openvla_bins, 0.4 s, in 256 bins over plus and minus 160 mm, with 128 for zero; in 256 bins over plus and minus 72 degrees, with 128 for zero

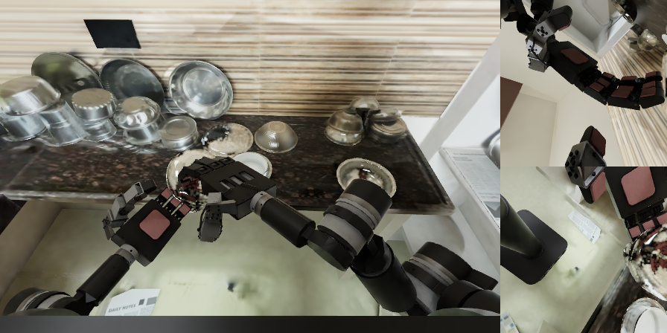R -97 134 576, -93 35 12, 6 -19 98, 117, tips -35 84 169, 74 207 224, 76 232 196, 68 255 168. L -202 46 582, -17 -98 9, -85 10 -51, 118, tips -32 -93 163, 60 -217 210, 57 -243 184, 52 -260 152. Base. Camera 685, -1 -66 -75

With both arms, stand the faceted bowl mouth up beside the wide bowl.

134 128 126 128 127 137 255 128 128 128 127 127 127 128 128 128 128 128 128 143 125 125 136 124 141 244 128 128 128 129 128 128 128 128 128 129 128 128 128 128 128
